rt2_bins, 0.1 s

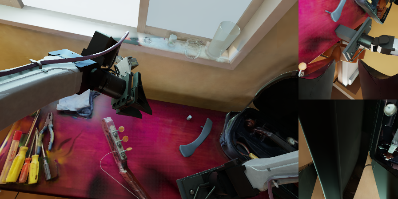R 83 -716 295, 12 -49 -86, -50 72 -48, 87. L 242 -99 244, -23 -78 -58, -18 -55 81, 39. Camera 57 5 686, 43 -26 -87, -28 -95 15

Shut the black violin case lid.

0 120 140 125 126 126 127 0 128 128 128 128 128 128 138
